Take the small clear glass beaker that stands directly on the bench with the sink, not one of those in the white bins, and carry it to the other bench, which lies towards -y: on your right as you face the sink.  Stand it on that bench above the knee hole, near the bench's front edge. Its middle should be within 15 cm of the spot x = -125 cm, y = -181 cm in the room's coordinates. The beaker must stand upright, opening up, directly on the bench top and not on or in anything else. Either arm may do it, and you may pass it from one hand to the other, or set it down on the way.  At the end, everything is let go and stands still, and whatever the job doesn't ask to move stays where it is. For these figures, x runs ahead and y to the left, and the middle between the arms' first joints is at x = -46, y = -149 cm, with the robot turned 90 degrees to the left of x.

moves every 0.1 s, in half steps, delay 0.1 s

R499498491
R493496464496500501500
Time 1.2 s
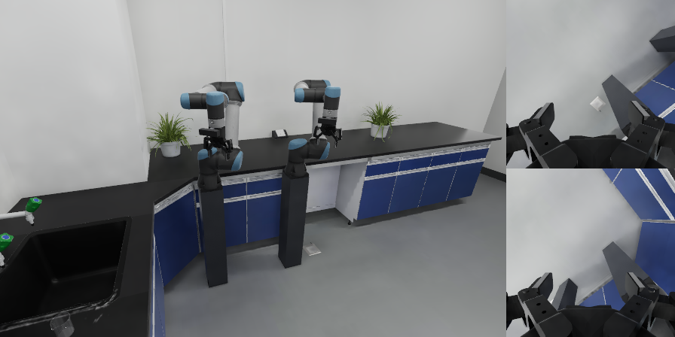C523 R457615542501600502408500539085 L597614588499600499409500541085

R481490421491500501500
R467486368485500501500
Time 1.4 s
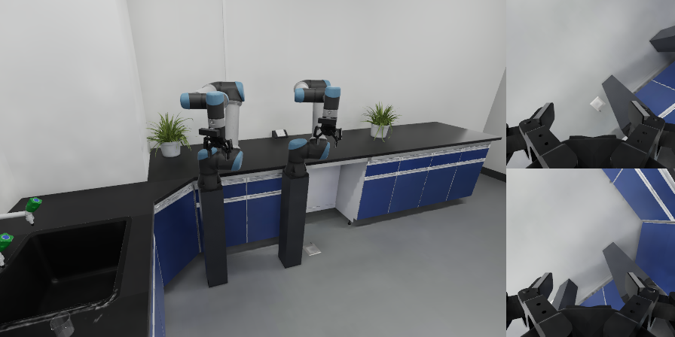C523 R457615540501600502408500539085 L597614588499600499409500541085

R449484310478500503500
R429486257472502504500
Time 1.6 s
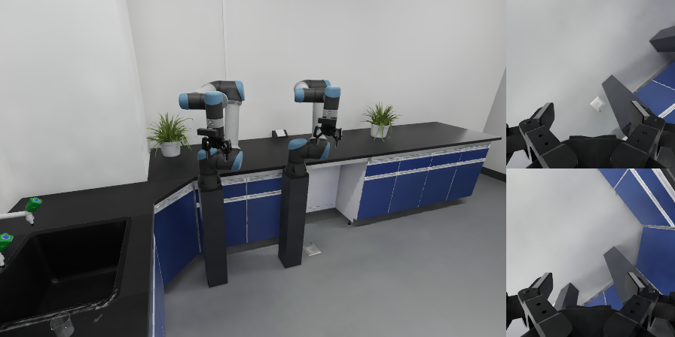C523 R455614531500600498408501539085 L597614588499600499409500541085

R439492298476502503500
R420500264473502506500
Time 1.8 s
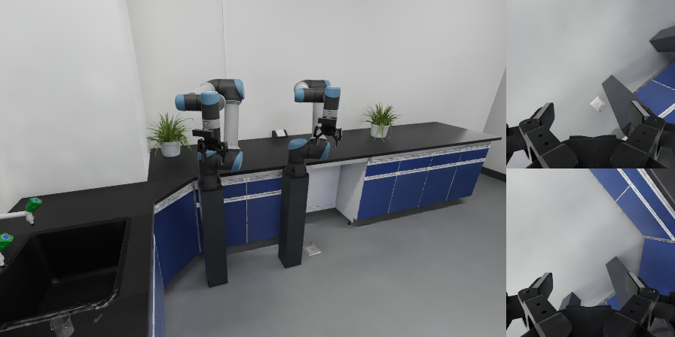C523 R451613516500600492408503539085 L597614588499600499409500541085

R399510232468502507500
R414512282475500507500
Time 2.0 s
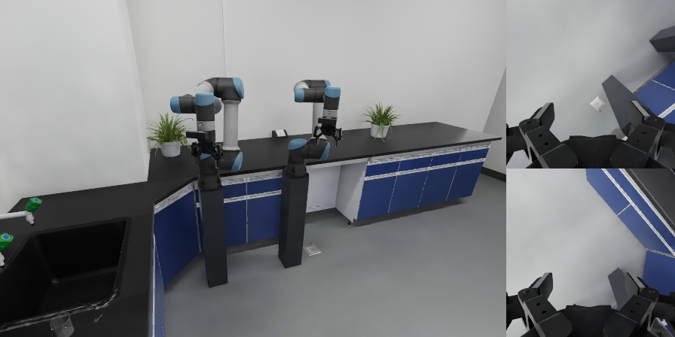C523 R446612503499599486408504539085 L597614588499600499409500541085

R389526242470502509500
R414524309479500508500
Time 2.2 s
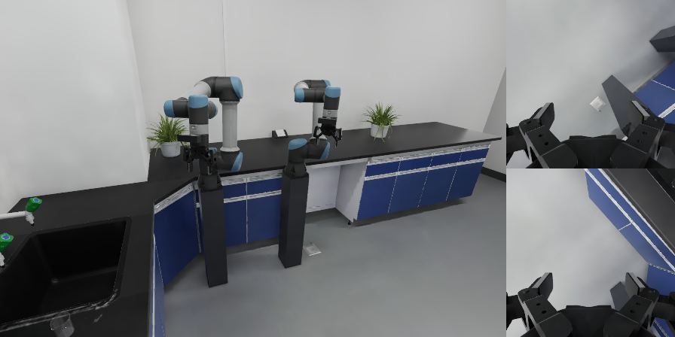C523 R441613488497598480408505539085 L597614588499600499409500541085

R385540268472502510500
R356560234467502512500
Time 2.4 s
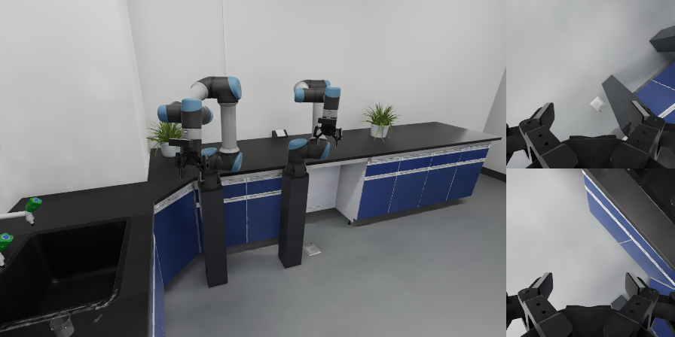C523 R436614478496597476408506539085 L597614588499600499409500541085

R377554280474502510500
R348576254469502513500
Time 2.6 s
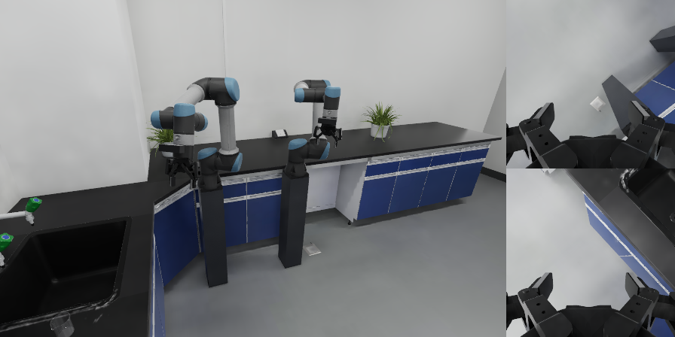C523 R427618460493595468408506539085 L597614588499600499409500541085

R385562322478502510500
R354586298473502512500
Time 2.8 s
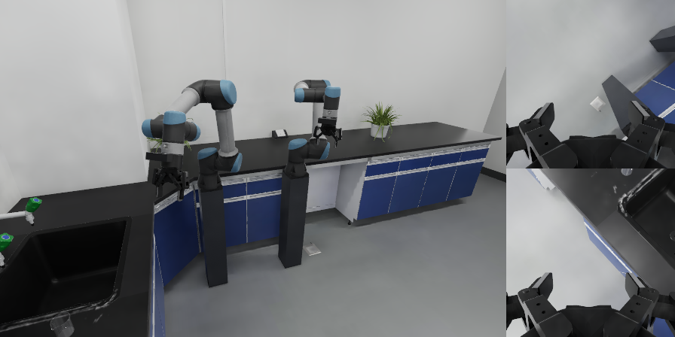C523 R419621446491592463408506539085 L597614588499600499409500541085

R330612284470502516500
R357596324475502513500
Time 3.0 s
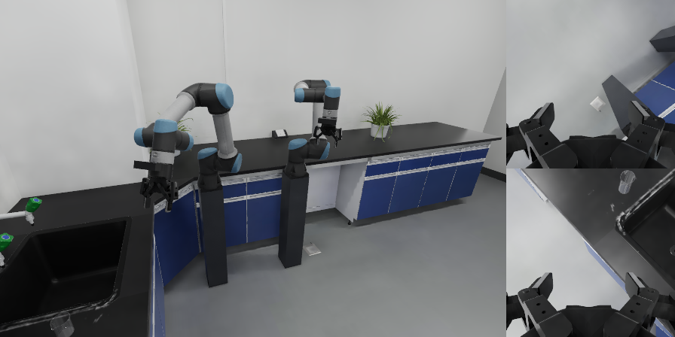C523 R411626435488590458408506539085 L597614588499600499409500541085

R336620317472504516500
R325638325471504518500
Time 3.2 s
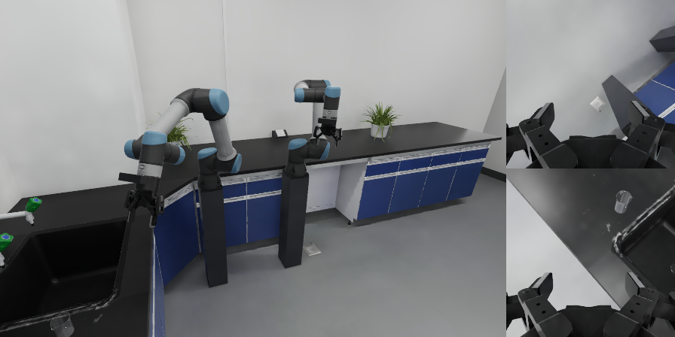C523 R404631426486588454408506539085 L597614588499600499409500541085

R360614367476504515500
R350628372476504517500
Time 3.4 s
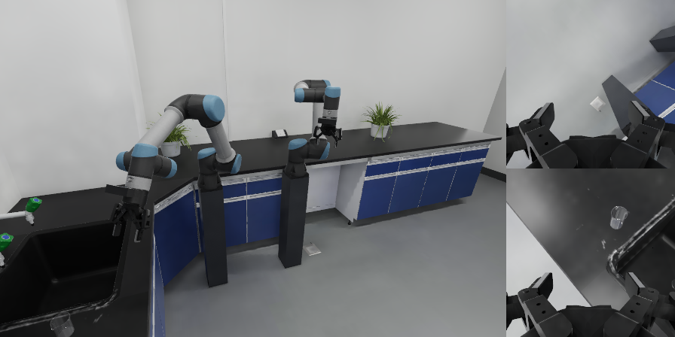C523 R392640413482583448408505540085 L597614588499600499409500541085

R349636387476504517500
R348642397476504517500
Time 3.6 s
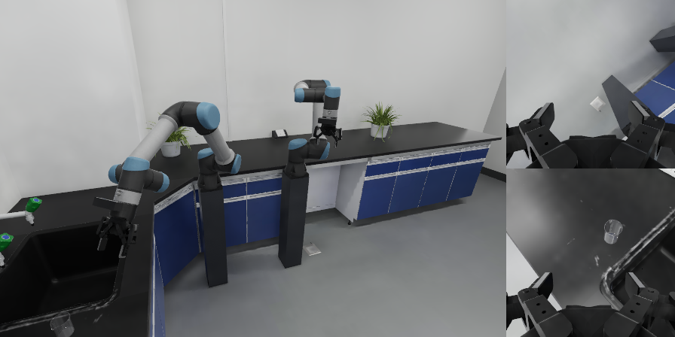C523 R383647406479580444408504540085 L597614588499600499409500541085

R356640412477504518500
R379624432481504515500
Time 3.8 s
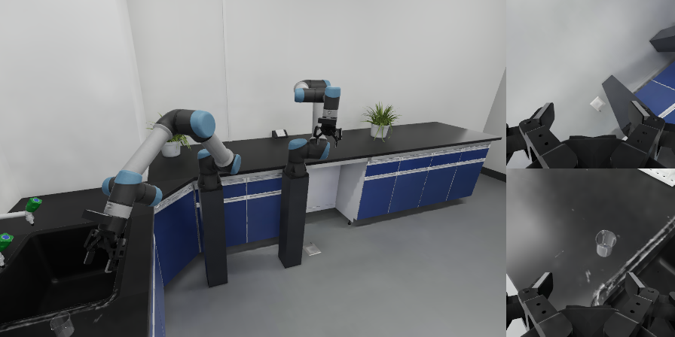C523 R374655399475576440409502541085 L597614588499600499409500541085

R410596454486502512500
R441566473491502508500
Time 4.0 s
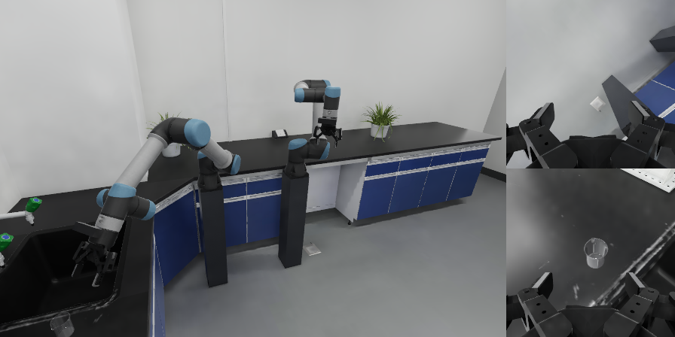C523 R369660396473573438409501541085 L597614588499600499409500541085

R464540487496500505500
R481524494
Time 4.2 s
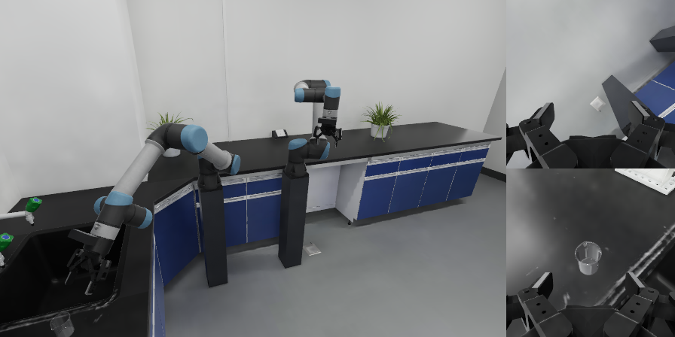C523 R364665394471571436409500541085 L597614588499600499409500541085

R490516499
R494510500
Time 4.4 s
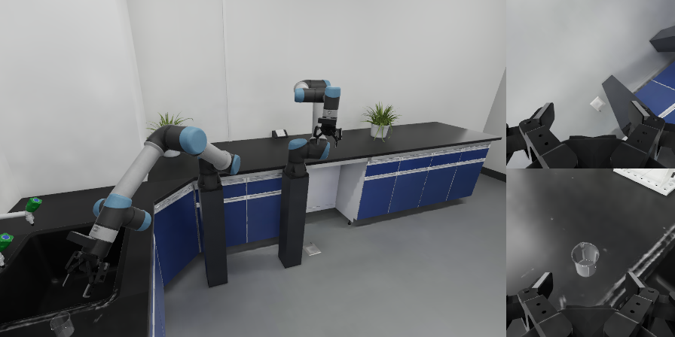C523 R363666393471571435409500541085 L597614588499600499409500541085

R497508501
R497508501
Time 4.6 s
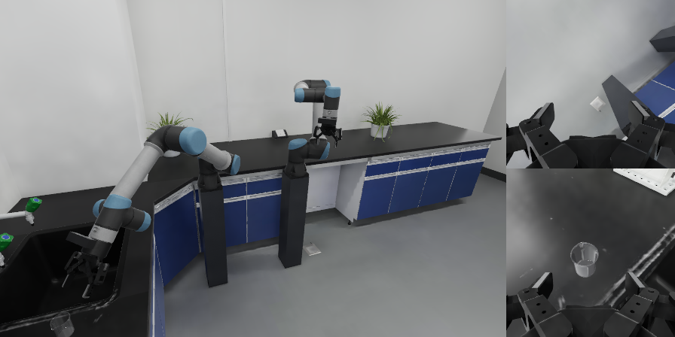C523 R363666393471571435409500541085 L597614588499600499409500541085

R499506502
hold
